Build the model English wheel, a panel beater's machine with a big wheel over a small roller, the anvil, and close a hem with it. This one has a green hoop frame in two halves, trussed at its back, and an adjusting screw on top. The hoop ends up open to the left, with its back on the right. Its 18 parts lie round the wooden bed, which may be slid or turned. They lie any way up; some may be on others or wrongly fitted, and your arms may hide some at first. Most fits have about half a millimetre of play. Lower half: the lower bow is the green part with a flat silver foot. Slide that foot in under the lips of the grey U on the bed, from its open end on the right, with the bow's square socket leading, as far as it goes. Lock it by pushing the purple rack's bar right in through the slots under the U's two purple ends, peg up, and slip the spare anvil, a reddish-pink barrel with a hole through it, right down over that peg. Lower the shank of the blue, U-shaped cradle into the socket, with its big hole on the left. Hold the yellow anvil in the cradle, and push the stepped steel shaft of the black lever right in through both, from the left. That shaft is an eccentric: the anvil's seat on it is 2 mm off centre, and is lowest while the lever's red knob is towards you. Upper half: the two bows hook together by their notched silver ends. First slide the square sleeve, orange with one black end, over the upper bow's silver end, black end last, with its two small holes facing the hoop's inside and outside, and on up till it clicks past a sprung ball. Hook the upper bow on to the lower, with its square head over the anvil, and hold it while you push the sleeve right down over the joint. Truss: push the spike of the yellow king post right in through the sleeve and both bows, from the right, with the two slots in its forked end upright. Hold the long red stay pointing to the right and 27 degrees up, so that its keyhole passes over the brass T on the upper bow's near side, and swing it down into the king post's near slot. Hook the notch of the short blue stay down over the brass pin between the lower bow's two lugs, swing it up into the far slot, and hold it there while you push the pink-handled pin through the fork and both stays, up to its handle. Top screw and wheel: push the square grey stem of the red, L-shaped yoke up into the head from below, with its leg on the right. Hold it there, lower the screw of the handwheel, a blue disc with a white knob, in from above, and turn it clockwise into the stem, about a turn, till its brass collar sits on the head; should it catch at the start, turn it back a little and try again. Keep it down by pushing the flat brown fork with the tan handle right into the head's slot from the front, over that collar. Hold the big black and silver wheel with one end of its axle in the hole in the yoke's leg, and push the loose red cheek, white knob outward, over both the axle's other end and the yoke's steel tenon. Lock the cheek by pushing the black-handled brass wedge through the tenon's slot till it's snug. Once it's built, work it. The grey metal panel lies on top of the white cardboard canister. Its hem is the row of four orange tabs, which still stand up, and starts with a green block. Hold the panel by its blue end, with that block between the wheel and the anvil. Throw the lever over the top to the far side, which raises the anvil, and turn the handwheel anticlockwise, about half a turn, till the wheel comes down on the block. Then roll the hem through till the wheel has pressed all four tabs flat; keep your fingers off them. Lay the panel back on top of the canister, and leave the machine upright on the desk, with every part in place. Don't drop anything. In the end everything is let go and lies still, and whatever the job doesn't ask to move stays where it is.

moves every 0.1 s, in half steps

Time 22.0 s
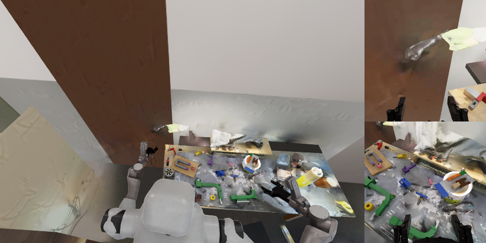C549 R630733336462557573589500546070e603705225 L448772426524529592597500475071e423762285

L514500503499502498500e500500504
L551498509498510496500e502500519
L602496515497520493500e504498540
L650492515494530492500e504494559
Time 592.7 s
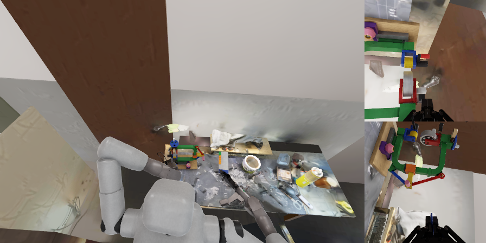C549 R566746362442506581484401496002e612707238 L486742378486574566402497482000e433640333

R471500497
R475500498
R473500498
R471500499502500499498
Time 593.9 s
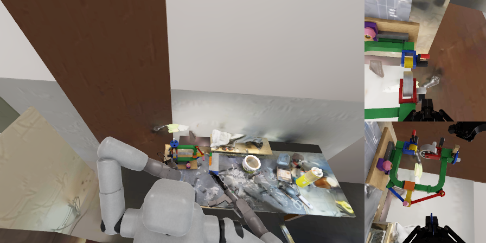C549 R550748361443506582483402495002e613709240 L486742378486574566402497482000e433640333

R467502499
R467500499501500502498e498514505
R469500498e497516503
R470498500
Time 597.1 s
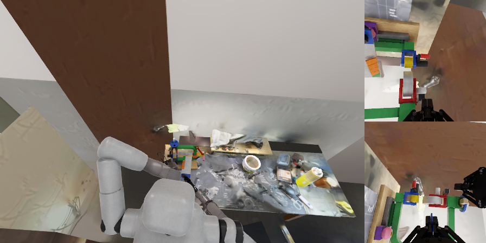C549 R505758360439505579491400499002e597740247 L486742378486574566402497482000e433640333

R473508503497496503498
R475506502500496504498
R475508502
R479508502499498503498
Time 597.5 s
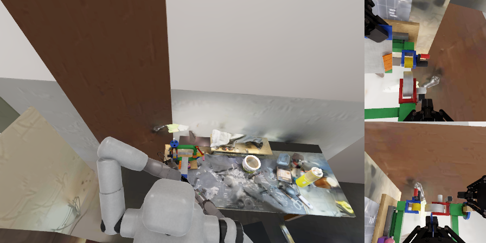C549 R500760360437505577493400500002e594743249 L486742378486574566402497482000e433640333

R481504502497498503498
R483504501499498503498
R483504501499498503498
R486504502499498503498
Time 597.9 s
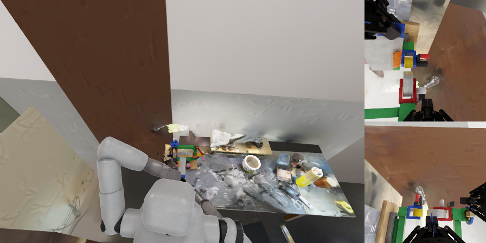C549 R497762360435505576495400502002e592745250 L486742378486574566402497482000e433640333

R488504503502496504498
R491504504
R492506508501498502498
R492504506499496503498
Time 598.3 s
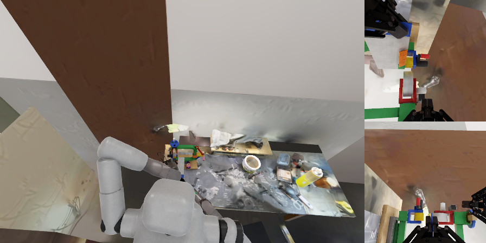C549 R495763361433503574496400501002e591747251 L486742378486574566402497482000e433640333

R493504505
R493502505501498502498
R492502506502496504498
R493502505
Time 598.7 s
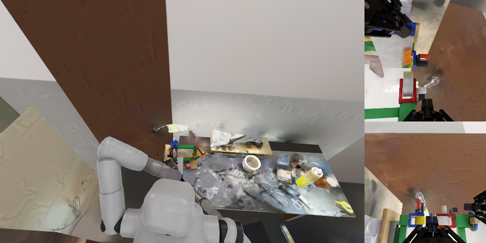C549 R494764362432502573498400501002e590748253 L486742378486574566402497482000e433640333

R494504507501498502498
R492504506501496502498
R493504505
R493502505500498504498
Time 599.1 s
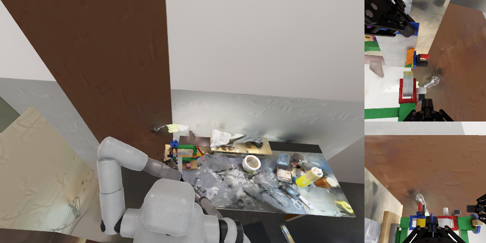C549 R492765362430502571499400501002e589749254 L486742378486574566402497482000e433640333

R493502503
R497500503
hold
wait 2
R501498502502498499498
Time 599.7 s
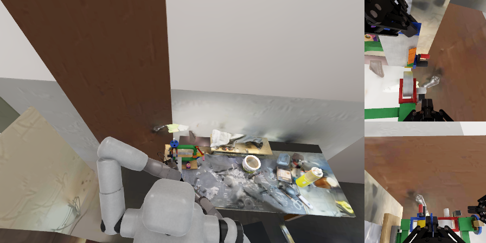C549 R492765363430501571500400501002e589750255 L486742378486574566402497482000e433640333

R502496504501498497498
R503498507
R502496510
R500498511
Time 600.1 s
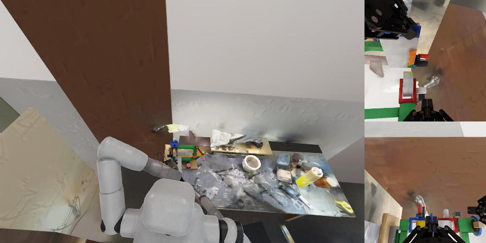C549 R492765364429501570499400501002e589750256 L486742378486574566402497482000e433640333

R501500513
R502500510
R502500510
R502500510
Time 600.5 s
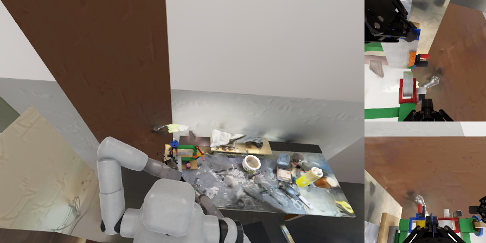C549 R491765365429501570499400501002e588751257 L486742378486574566402497482000e433640333

R501500513
R502500510
R502500510
R502500510
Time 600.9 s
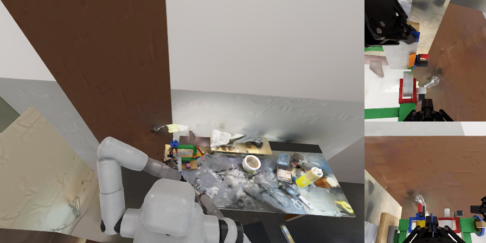C549 R491765367429501570499400501002e588751258 L486742378486574566402497482000e433640333

R503498512
R501498508
R502500510
R500500511
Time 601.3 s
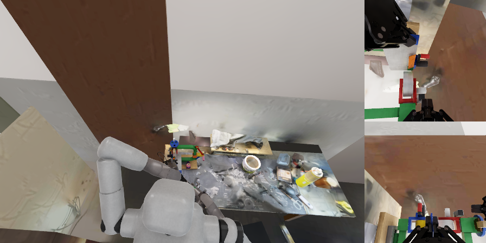C549 R491765369429501570499400501002e587752259 L486742378486574566402497482000e433640333

R501500513
R501500508
R502500506
hold
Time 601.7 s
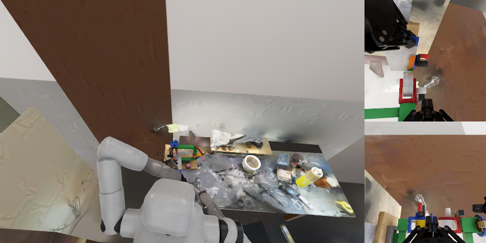C549 R492765370429501570499400501002e587752260 L486742378486574566402497482000e431640333

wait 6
L479520507492504492514
L459538515486508487506
L438550513480508483505
L437550511478510479500
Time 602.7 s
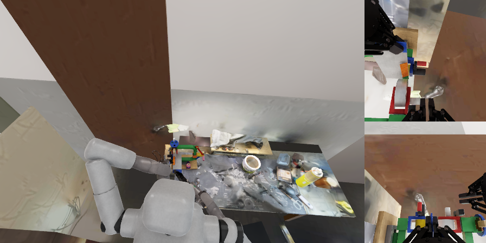C549 R492765370429501571499400501002e587752260 L479749381499581559401507490005e416644333

L452536505483504486500
L454532504482502484500e396560490
L457536507477508477500e373582478
L451542508474502470505
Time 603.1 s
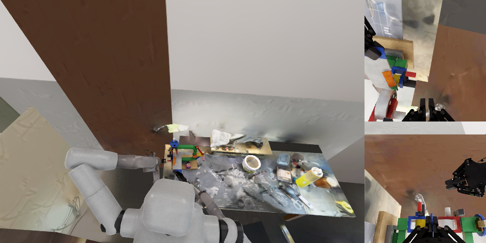C549 R492765370429501571499400501002e587752260 L470756383515587546402520494005e393656329

L456538510478502468505
L463534509480500469506e417582457
L467532510480498469500e426588460
L480528509482498464505
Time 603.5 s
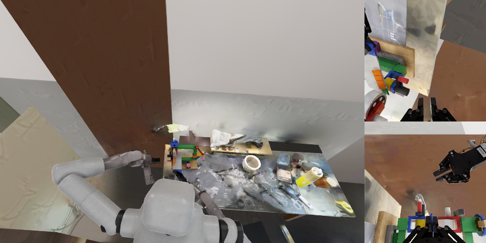C549 R492765370429501571499400501002e587752260 L465762384536587533409541492012e378671321

L482526510485498465500
L484524509488496466505
L486526508490496465500e471564473
L492526506490498465505e477566477
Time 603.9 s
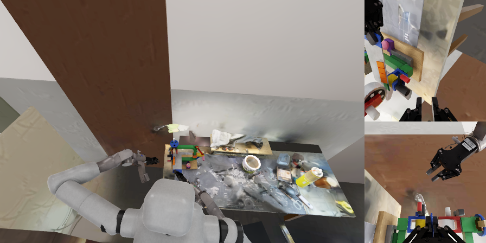C549 R492765370429501571499400501002e587752260 L463765385558577527423562488017e372681316

L496522506491496463500
L502520506493496464505
L502522506494496466500
L506522504496498465505
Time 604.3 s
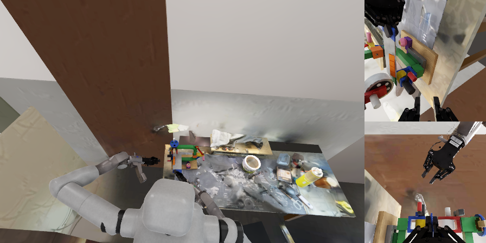C549 R492765370429501571499400501002e587752260 L465767387577558526444581485022e371688315

L508522503496498465500e506538515
L512524502497498467500e510542519
L517520504498498464500
L520518502498500464500
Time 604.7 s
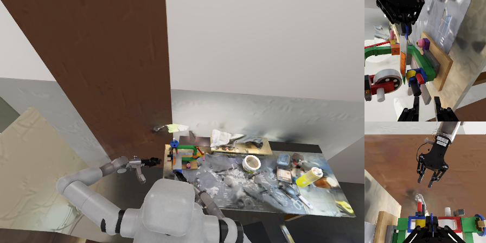C549 R492765370429501571499400501002e587752260 L468769388590535527468593484024e374695320

L521520504499502466500
L521518504498502470500
L520516502499500477500
L518510501501500482500
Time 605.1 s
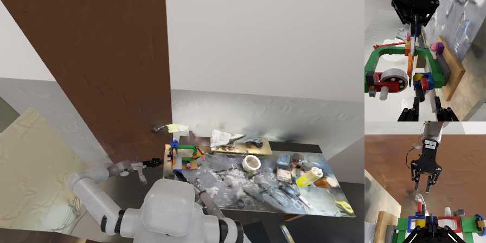C549 R492765370429501571499400501002e587752260 L472770389595516526488598484024e379703327

L513508501501500487500
L512506503502500488500
L512506503501502487500
L514506503501502487500
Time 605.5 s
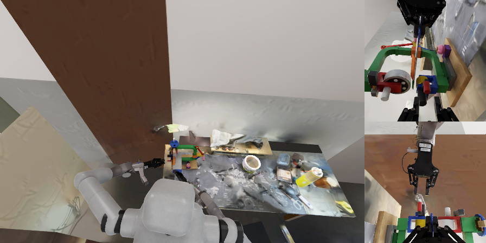C549 R492765370429501571499400501002e587752260 L475770390597506525498599485024e383708329

L513506501500500489500
L508504499
L503504501
hold
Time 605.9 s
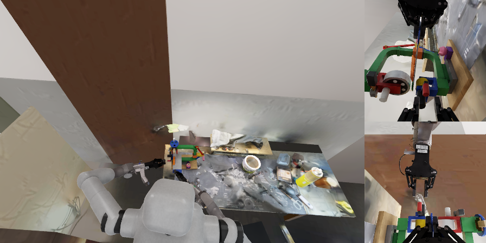C549 R492765370429501571499400501002e587752260 L476771390597503525501599485024e385710331

hold
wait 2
L512500503
L520500507
L522500506
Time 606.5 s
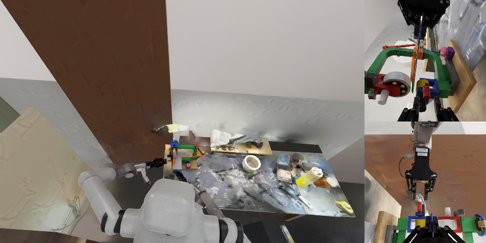C549 R492765370429501571499400501002e587752260 L479771391597502526502599485024e386711332

L512500503
L510502502
L512502503
L514502503
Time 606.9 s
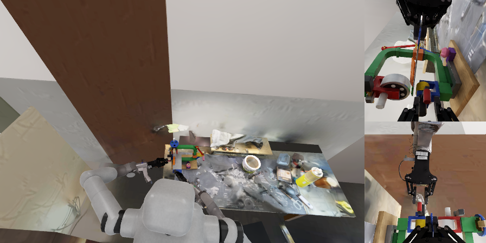C549 R492765370429501571499400501002e587752260 L481771391597502526502599485024e387711333

L514502503
L512502503
L507500501500502500495
L503502501501502502495
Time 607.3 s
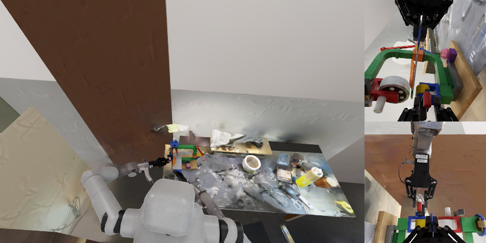C549 R492765370429501571499400501002e587752260 L483771392597502525502599485022e388711333

L500502500500500500495
hold
hold
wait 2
L500500500500500500495
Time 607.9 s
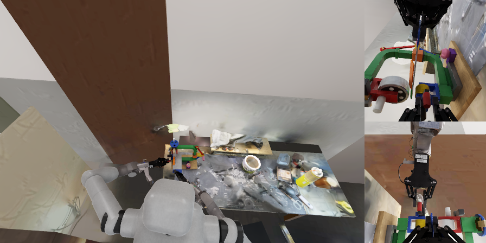C549 R492765370429501571499400501002e587752260 L483771392597502525502599485018e388712333

L500500500500500500495
L500500500500500500494
L500500500500500500494
L500500500500500500495
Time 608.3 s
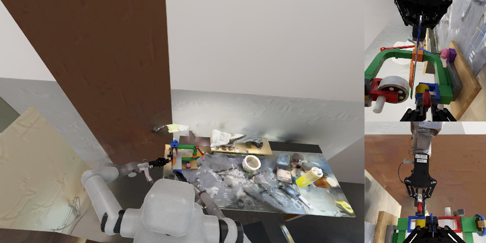C549 R492765370429501571499400501002e587752260 L483771392597502525502599485012e388712333

L500500500500500500495
L500500500500500500495
L500500500500500500495
L500500500500500500507
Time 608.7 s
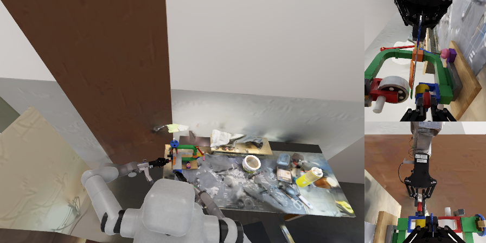C549 R492765370429501571499400501002e587752260 L483771392597502525502599485012e388712333

hold
hold
hold
L500494500
L499488498
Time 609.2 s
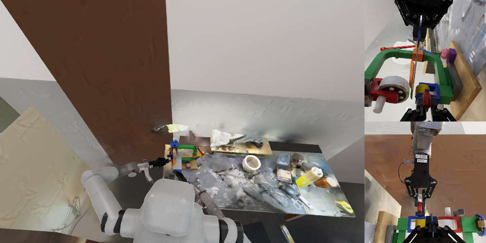C549 R492765370429501571499400501002e587752260 L483771392597502525502599485012e388711333

L501486497
L500484500
L501484502
L501484502
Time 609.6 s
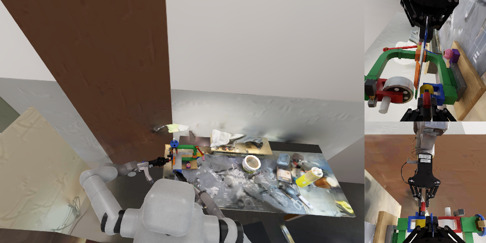C549 R492765370429501571499400501002e587752260 L483768392597502525502599485012e387710333

L501484502
L500482504
L500484504
L501486506
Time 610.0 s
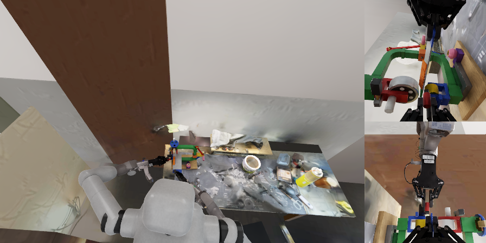C549 R492765370429501571499400501002e587752260 L483766393597502525502599485012e386708332

L501486506
L501486506
L499486509
L500486511
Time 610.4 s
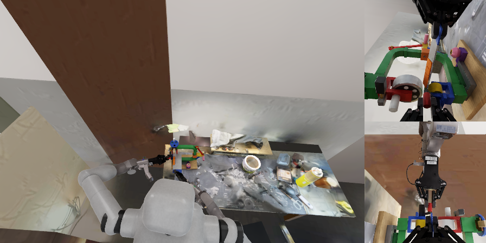C549 R492765370429501571499400501002e587752260 L483764394597502525502599485012e386708333

L500488511
L500488511
L500490511
L500490511
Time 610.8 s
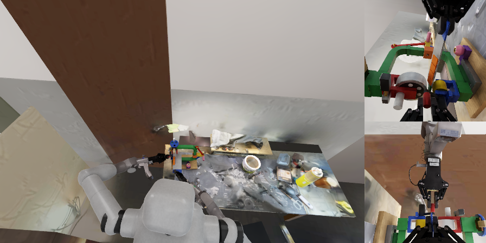C549 R492765370429501571499400501002e587752260 L483762396597502525502599485012e386707333

L501492513
L500492515
L499494513
L501496513
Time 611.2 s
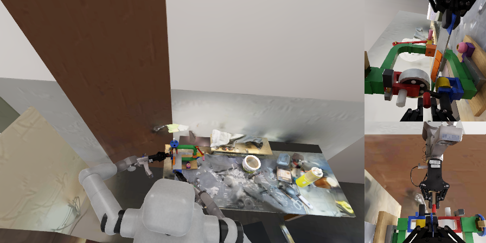C549 R492765370429501571499400501002e587752260 L483761399597502525502599485012e387707334

L500496515
L501498513
L501498513
L499500513
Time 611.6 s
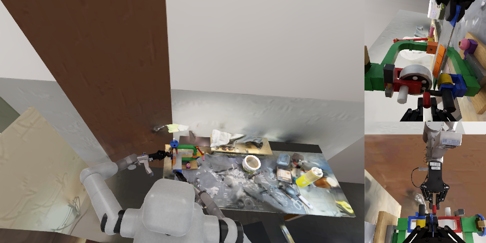C549 R492765370429501571499400501002e587752260 L483760401597502525502599485012e388707335

L501500513
L501502513
L501502513
L500504511
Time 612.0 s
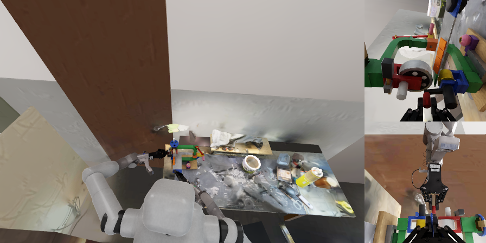C549 R492765370429501571499400501002e587752260 L483761404597502525502599485012e390708336

L500504511
L501506513
L500506511
L499506509
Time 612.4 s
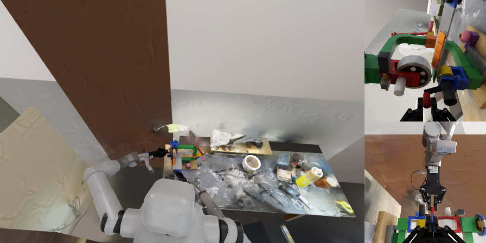C549 R492765370429501571499400501002e587752260 L483762406597502525502599485012e392709338

L500508511
L500508511
L501510508
L501510508
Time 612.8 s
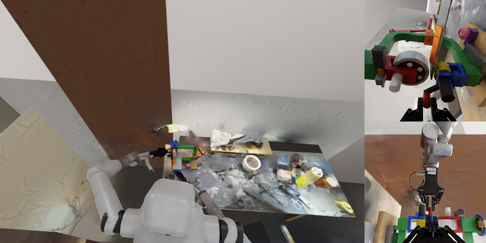C549 R492765370429501571499400501002e587752260 L483764408597502525502599485012e394710339

L501510506
L501510506
L501512506
L500512504
